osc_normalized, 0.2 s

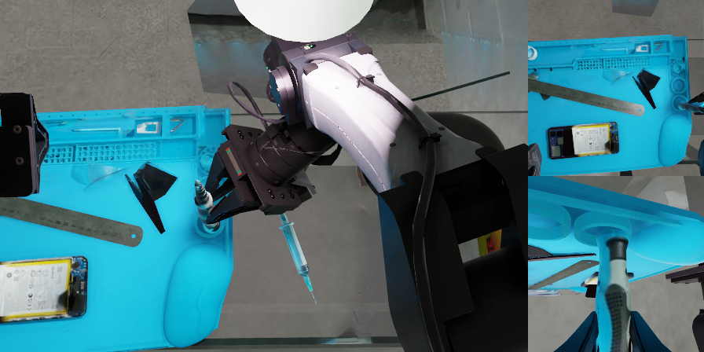R 291 56 76, -35 70 -63, -91 -42 3, 21. L 277 221 302, 45 -1 -89, 0 -100 2, 98. Camera 101 -1 700, 34 0 -94, -1 -100 0

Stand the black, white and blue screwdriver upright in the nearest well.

[-0.002, -0.001, 0.011, 0.001, 0.004, 0.000, 1.00, 0.000, 0.000, 0.000, 0.000, 0.000, 0.000, -1.00]
